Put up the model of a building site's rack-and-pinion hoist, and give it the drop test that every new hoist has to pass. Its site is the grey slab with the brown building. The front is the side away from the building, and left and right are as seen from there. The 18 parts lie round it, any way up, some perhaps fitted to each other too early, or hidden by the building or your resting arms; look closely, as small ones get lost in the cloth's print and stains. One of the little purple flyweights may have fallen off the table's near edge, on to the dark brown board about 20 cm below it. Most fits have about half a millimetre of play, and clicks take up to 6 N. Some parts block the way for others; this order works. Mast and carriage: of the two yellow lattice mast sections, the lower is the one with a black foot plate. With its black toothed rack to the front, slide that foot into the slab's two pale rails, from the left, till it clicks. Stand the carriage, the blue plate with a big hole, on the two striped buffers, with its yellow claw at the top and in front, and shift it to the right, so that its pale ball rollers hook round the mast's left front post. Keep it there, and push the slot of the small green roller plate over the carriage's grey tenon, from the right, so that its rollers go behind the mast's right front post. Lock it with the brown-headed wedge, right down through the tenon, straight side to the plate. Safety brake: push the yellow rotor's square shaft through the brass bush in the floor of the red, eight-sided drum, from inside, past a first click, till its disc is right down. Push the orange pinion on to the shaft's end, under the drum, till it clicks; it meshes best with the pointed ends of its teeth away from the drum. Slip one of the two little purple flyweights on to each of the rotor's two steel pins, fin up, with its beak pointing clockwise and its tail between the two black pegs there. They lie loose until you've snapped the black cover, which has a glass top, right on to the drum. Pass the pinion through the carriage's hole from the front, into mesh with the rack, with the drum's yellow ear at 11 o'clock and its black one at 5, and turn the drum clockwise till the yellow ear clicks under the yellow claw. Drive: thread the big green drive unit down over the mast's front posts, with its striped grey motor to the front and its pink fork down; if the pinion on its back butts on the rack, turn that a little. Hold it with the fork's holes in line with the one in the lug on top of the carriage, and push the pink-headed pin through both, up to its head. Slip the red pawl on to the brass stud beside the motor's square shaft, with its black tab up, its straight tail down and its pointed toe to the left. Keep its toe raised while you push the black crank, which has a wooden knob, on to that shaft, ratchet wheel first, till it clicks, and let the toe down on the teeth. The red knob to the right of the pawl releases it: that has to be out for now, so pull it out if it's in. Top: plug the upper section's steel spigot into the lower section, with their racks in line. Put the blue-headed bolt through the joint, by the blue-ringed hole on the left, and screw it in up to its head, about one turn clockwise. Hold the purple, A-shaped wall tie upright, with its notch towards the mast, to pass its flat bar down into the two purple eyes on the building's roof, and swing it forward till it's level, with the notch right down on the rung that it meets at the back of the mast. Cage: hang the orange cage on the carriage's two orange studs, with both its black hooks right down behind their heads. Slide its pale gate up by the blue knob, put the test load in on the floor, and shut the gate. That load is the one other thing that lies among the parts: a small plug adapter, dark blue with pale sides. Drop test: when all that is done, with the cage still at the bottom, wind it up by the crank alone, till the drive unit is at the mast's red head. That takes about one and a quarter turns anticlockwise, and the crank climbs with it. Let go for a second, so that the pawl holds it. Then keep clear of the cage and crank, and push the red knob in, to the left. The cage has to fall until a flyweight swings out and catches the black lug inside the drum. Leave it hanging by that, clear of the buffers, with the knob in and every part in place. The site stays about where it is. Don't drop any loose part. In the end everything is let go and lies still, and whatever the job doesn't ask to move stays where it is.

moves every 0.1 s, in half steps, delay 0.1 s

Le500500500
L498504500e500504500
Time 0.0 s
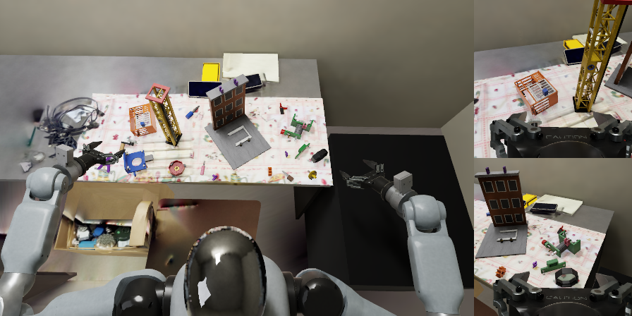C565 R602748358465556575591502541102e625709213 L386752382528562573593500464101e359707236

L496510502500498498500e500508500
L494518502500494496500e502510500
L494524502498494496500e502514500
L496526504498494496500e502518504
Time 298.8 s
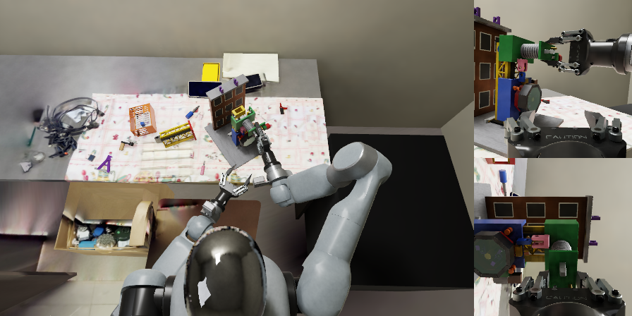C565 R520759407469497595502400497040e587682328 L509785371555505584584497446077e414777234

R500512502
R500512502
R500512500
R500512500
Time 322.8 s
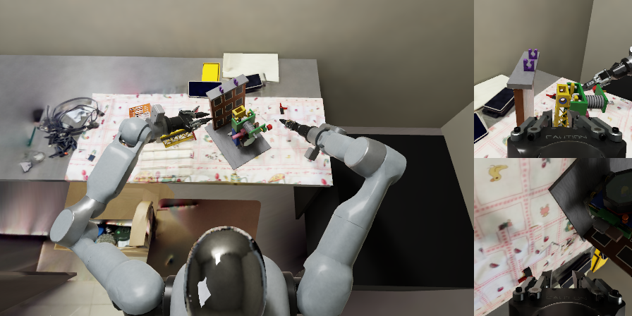C565 R552783429452556567421438496032e586667324 L477747410576544548554498416024e379731294

R505530542504498464500
R513534539503498462500
R513532539503498462500
R506518526503498478500
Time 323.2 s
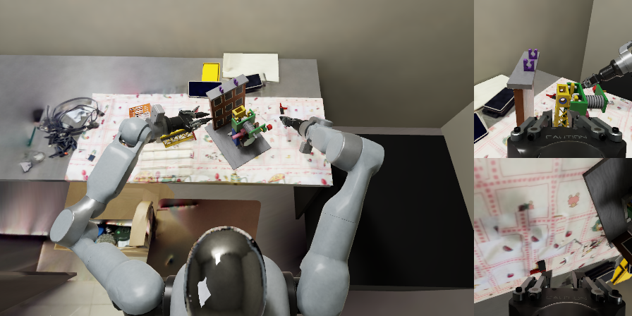C565 R554789437468566568408462493032e576669329 L477747410576544548554498416024e379731294

R503516522501498482500e489516509
R514522525501500478500e489520509
R502518526503500480500
R497510514501498488500
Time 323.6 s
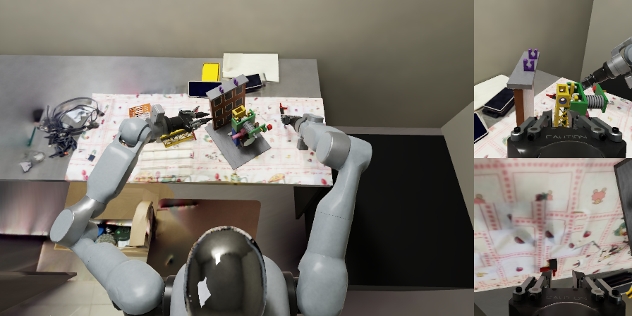C565 R556793442479569569403477493032e571672332 L477747410576544548554498416024e379731294

R499508512501498490500
R509510513501500488500e502514504
R503512512501500488500e504516504
R501508512501500492500
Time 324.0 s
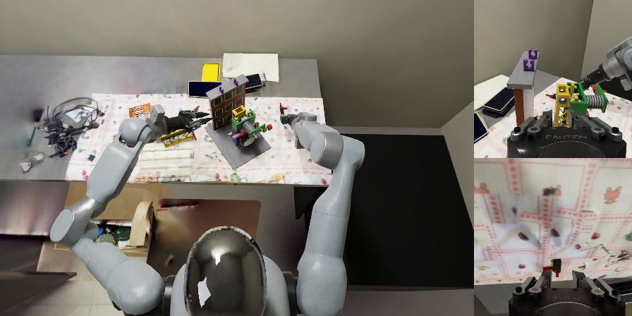C565 R557795445485570569401487492032e568674333 L477747410576544548554498416024e379731294

R499508512499500492500
R499508512499500490500
R501508510501500490500
R502506504e512510499
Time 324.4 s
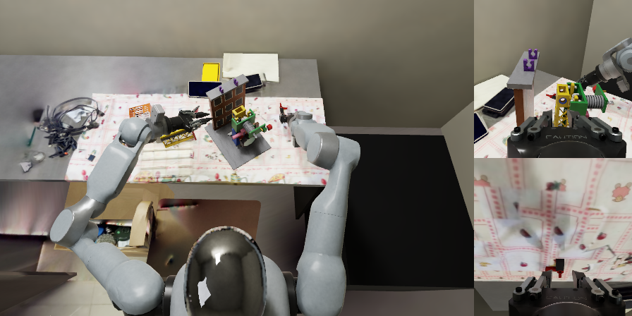C565 R557796447489571570401493492032e566676334 L477747410576544548554498416024e379731294

Re518506497
hold
R496500500
hold
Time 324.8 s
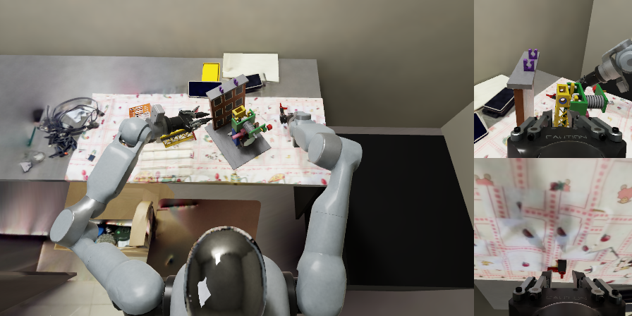C565 R558797447491571570400495492032e567678334 L477747410576544548554498416024e379731294

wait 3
R497514514
R496524524
R494524524
R495516520502500498500
R497512518e512528501
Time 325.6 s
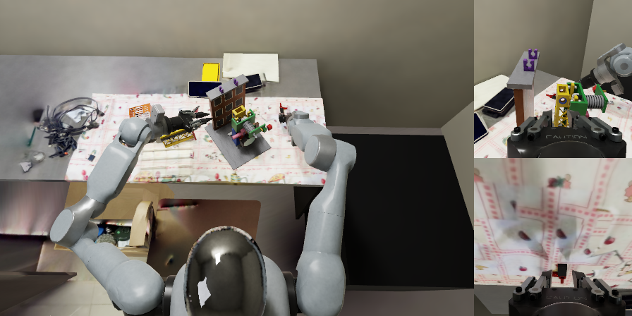C565 R557801451491571570400495492032e566683335 L477747410576544548554498416024e379731294

R497512514e516526499
R501508512
R499508512
R499508512
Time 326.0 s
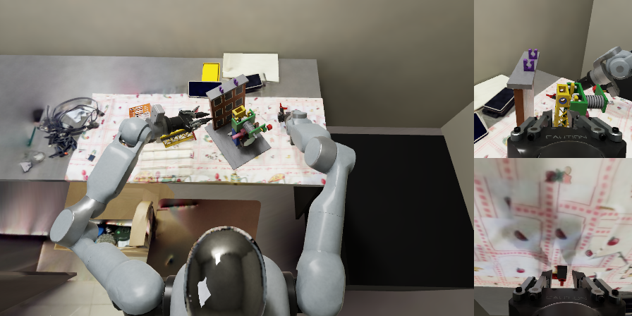C565 R557804454492571570400496492032e567688336 L477747410576544548554498416024e379731294

R497510512
R497506508e510518499
R496502504e512510497
hold
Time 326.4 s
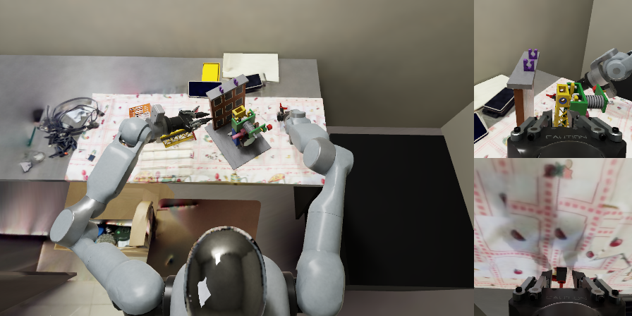C565 R556805455492571570400496492032e567691336 L477747410576544548554498416024e379731294

hold
hold
R502500500500500500467
R502500500500500500467
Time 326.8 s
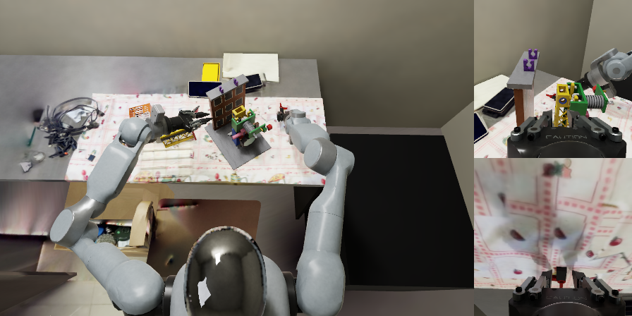C565 R556805455491571570400496492027e568692336 L477747410576544548554498416024e379731294

R500500500500500500479
R500500500500500500485
R500500500500500500485
R500500500500500500485
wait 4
R498476496500502502490
R497452492498504504490
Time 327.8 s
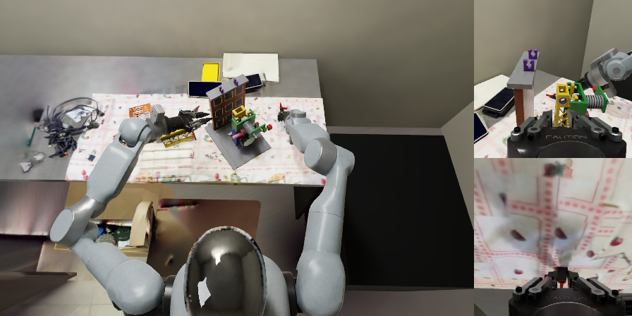C565 R556805455492571570400496492016e569690335 L477747410576544548554498416024e379731294

R492438476495514514490
R487440457491524523490
R482448445488526525490
R478450445486524525490e552446468
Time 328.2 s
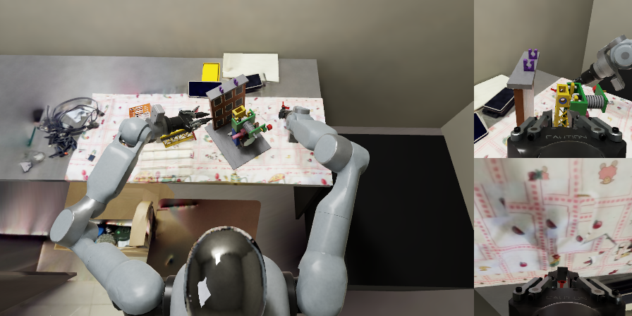C565 R556795449493573568401484506016e574679332 L477747410576544548554498416024e379731294

R481448449488526525490e554456466
R479448449488528527490
R477450451488526527490
R481450455490524527490
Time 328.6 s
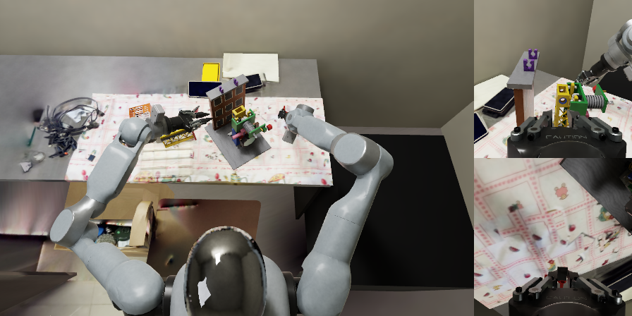C565 R554786438492579561409469528016e584670326 L477747410576544548554498416024e379731294

R483454455490526525490
R483456457490526525490
R479456459490526525490
R485458461488526525490
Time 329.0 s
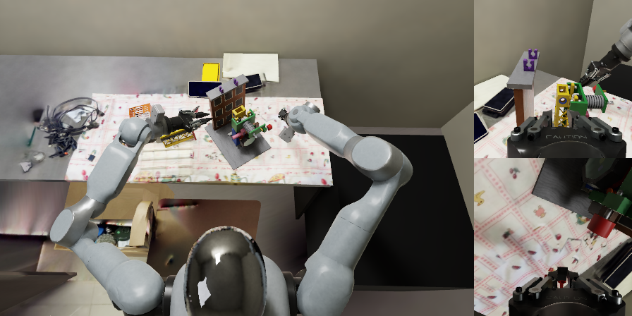C565 R551777428489582556424456549016e591665320 L477747410576544548554498416024e379731294

R482460463488526525490
R486460467490526525490
R484462467490526525490
R486464467490528525490
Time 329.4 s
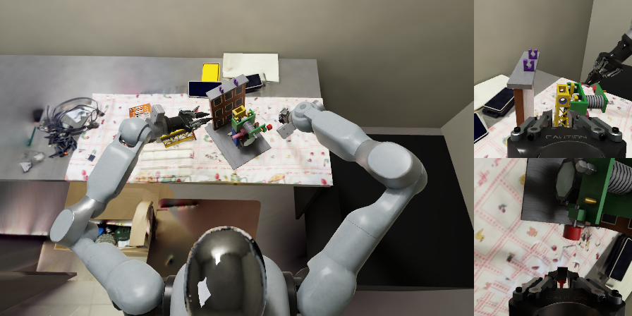C565 R548771420484585551445450566016e598663314 L477747410576544548554498416024e379731294

R484466469490526525490e534506474
R484468469488526525490e534510474
R484470471488526525490
R484472473490526525490
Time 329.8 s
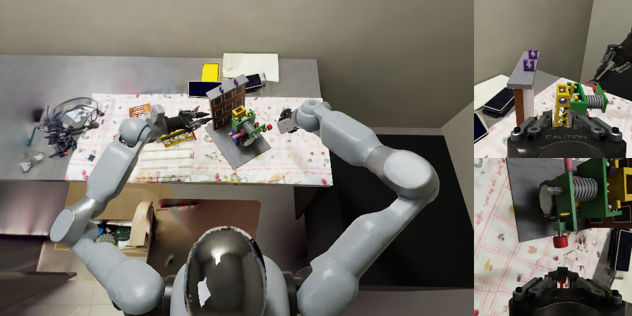C565 R546765413479586547470448580016e604663309 L477747410576544548554498416024e379731294

R486472475490528525490
R486474475488526525490
R484476477488526525490
R487476479490528525490
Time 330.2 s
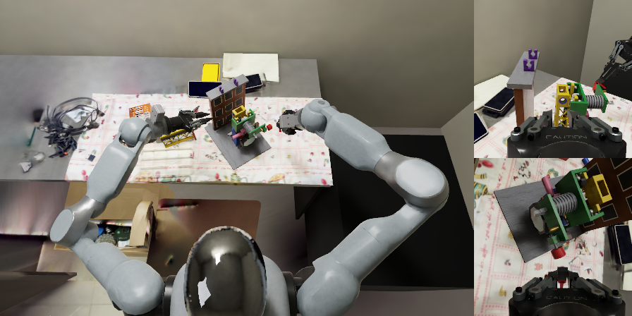C565 R543760408472585544496453588016e609665304 L477747410576544548554498416024e379731294

R485480481490526525490
R485482481488526525490
R487486483487526523490
R487488483487526523490
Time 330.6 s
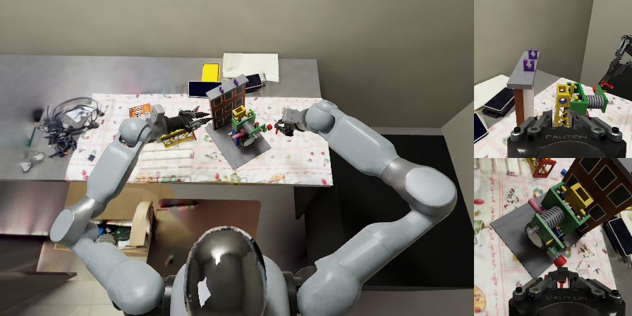C565 R540756404465583543523463590016e614668300 L477747410576544548554498416024e379731294

R485490485488528525490
R485490487488528525490
R485492487488526525490e509500485
R485494489490526525490e507494486
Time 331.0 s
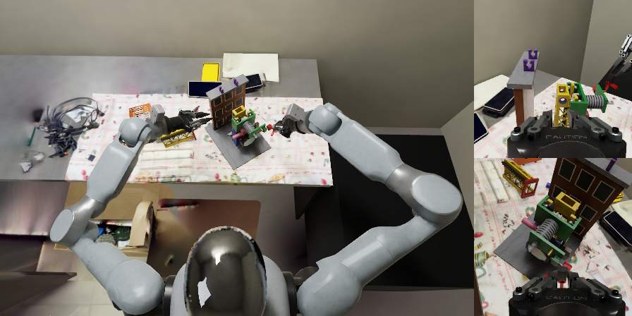C565 R537754401459580543547478586016e618672297 L477747410576544548554498416024e379731294

R491496491489526523490
R491500489487526523490
R487500493487526523490
R486502493485526523490e502494494
